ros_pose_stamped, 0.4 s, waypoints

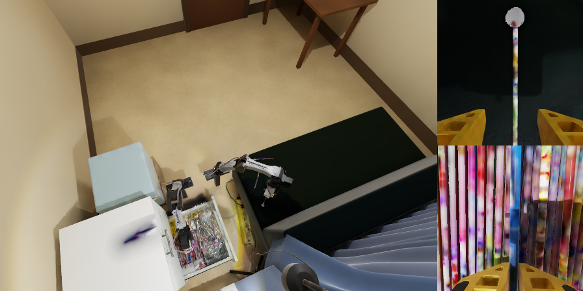R 412 -238 119, 27 -9 -96, -8 -99 7, 6. L 337 436 362, 23 -18 -96, -76 -65 -6, 39. Camera 609 -64 1914, -43 17 -89, 36 93 0
right_pose: {position: {x: 0.4117, y: -0.2383, z: 0.1190}, orientation: {x: 0.989, y: -0.037, z: 0.138, w: 0.041}}
right_gripper: {position: 0.0061}
left_pose: {position: {x: 0.3367, y: 0.4365, z: 0.3620}, orientation: {x: 0.895, y: -0.420, z: 0.145, w: 0.034}}
left_gripper: {position: 0.0394}

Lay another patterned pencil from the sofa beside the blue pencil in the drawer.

right_pose: {position: {x: 0.4058, y: -0.2411, z: 0.1091}, orientation: {x: 0.989, y: -0.029, z: 0.142, w: 0.031}}
right_gripper: {position: 0.0000}
left_pose: {position: {x: 0.3368, y: 0.4365, z: 0.3619}, orientation: {x: 0.895, y: -0.420, z: 0.145, w: 0.034}}
left_gripper: {position: 0.0395}
